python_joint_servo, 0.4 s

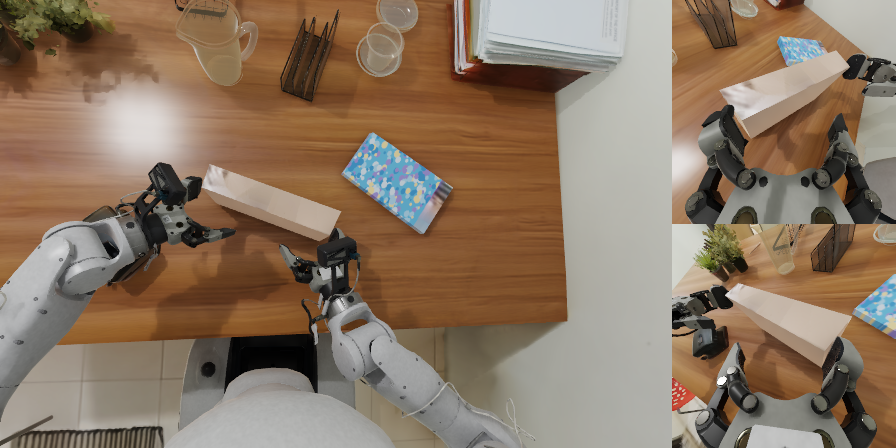R joints -96 -53 49 -132 -56 33 17, 344 -45 172, 82 42 -37, 31 -89 -33, 113. L joints 81 -40 -66 -106 28 -28 -24, 398 130 169, 43 -81 -39, -77 -56 32, 114. Camera 303 16 921, 9 -16 -98, 3 -99 16
right.servo_j([-1.681, -0.932, 0.851, -2.297, -0.979, 0.584, 0.302])
right.gripper.move(0.113)
left.servo_j([1.418, -0.706, -1.158, -1.855, 0.489, -0.487, -0.427])
left.gripper.move(0.114)

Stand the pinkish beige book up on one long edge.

right.servo_j([-1.708, -0.905, 0.873, -2.315, -0.950, 0.563, 0.289])
right.gripper.move(0.110)
left.servo_j([1.418, -0.702, -1.160, -1.847, 0.477, -0.517, -0.421])
left.gripper.move(0.110)
